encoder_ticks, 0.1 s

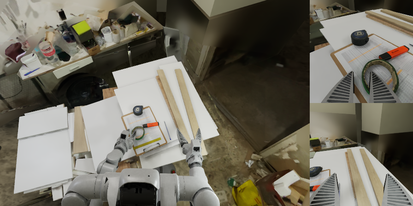R joints -144 4 9 -167 6 -24 8, 357 -250 199, 94 3 -34, 2 -100 -2, 119. L joints 109 10 13 -148 1 56 2, 410 110 20, 76 -19 -62, -25 -97 -1, 40. Camera -87 -45 1257, 51 0 -86, 2 -100 1
412,2091,2150,147,2113,1780,2136,119,3294,2157,2197,367,2055,2681,2070,40

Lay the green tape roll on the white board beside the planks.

412,2091,2150,147,2113,1780,2136,119,3286,2156,2195,378,2050,2674,2062,0
